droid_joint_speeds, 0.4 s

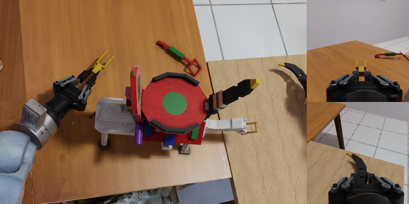R joints -16 35 -33 68 61 -22 -13, 657 -351 53, 65 28 -71, 41 -91 0, 24. L joints 28 -51 21 -55 -49 -13 27, 675 220 53, 76 -58 -29, -61 -80 0, 13. Camera 294 213 872, 34 -16 -93, -6 -99 14

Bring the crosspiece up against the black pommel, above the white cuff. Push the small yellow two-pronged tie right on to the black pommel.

[-0.14, -0.12, 0.19, 0.19, 0.49, -0.06, -0.07, 1.00, -0.18, 0.16, 0.02, -0.09, 0.01, 0.15, 0.46, 1.00]
